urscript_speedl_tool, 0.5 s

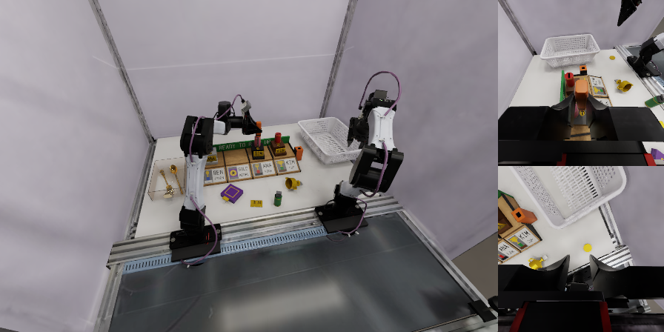R 462 528 714, 16 82 54, 96 0 -28, 44. L 51 548 873, 100 5 7, 7 0 -100, 20. Camera 756, 0 68 74, 100 0 0

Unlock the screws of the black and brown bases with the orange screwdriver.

speedl(in_tool([0.000, 0.000, 0.000, 0.00, 0.00, 0.00]), a=5) # right
rq_move(129) # right
speedl(in_tool([-0.019, 0.001, -0.001, -0.07, 0.00, -0.01]), a=5) # left
rq_move(255) # left
